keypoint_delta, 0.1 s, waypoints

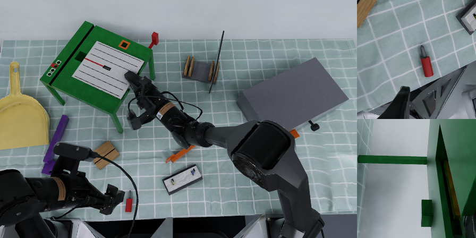R -112 684 395, -69 1 72, -3 -100 -1, 4. L -153 645 89, 37 91 17, 90 -32 -29, 99. Camera 847, 3 93 37, 100 -3 0

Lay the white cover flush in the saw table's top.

R500503502500499499500508500 L500499500494504502502499500
